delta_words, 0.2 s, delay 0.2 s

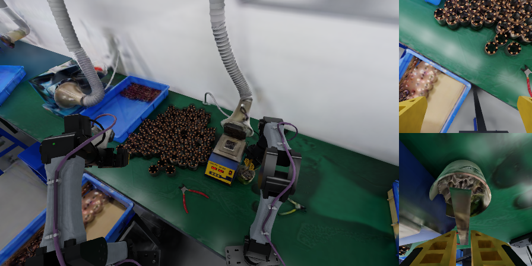R 217 740 459, -28 95 -16, 58 4 -81, 10. L -336 552 374, -2 89 45, 100 1 3, 93. Camera 855, -2 74 67, 100 2 0

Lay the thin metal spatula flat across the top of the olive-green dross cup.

R left 2 down 11 near 3 tipnear 3 ccw 2 close 6 L right 0
